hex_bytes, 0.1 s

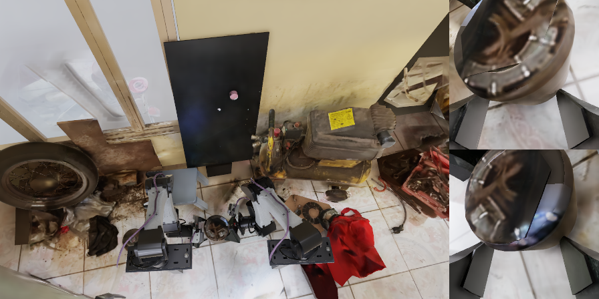R 29 1356 269, -90 43 -4, 16 43 89, 86. L -76 1366 275, 93 37 8, -6 35 -94, 86. Camera 1413, 1 89 46, 100 -1 0

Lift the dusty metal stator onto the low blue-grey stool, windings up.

800800800800800800220800800800800800800231
